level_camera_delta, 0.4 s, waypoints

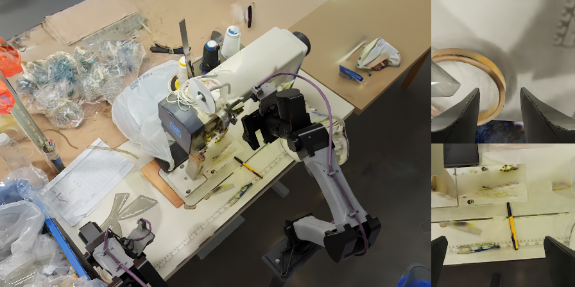R 116 945 673, -53 56 64, 78 1 63, 87. L -273 1227 348, 17 96 21, 77 0 -64, 36. Camera 1255, 0 84 55, 100 0 0

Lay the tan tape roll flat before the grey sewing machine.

R500500500 L501511499499498499499
